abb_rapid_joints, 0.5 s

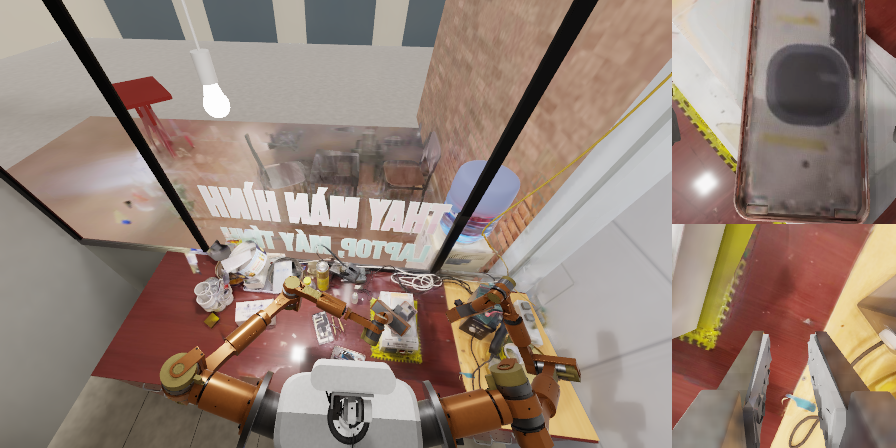R joints 118 -48 -81 -119 69 127 23, 357 -471 252, 16 6 -99, 34 -94 0, 14. L joints 6 112 -4 -78 -46 72 -76, 359 -220 216, 40 -38 -83, -68 -73 1, 84. Camera -105 32 1312, 67 3 -74, 5 -100 1
T_ROB_R: MoveAbsJ [118.5,-48.2,-81.0,-118.6,68.5,126.9,22.6], vmax, fine, tool0;
T_ROB_R: g_MoveTo 14.4;
T_ROB_L: MoveAbsJ [5.9,111.9,-3.9,-78.0,-45.9,72.2,-76.4], vmax, fine, tool0;
T_ROB_L: g_MoveTo 84.0;

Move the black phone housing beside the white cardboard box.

T_ROB_R: g_MoveTo 13.6;
T_ROB_L: MoveAbsJ [2.9,108.4,-6.6,-83.2,-51.4,77.6,-81.9], vmax, fine, tool0;
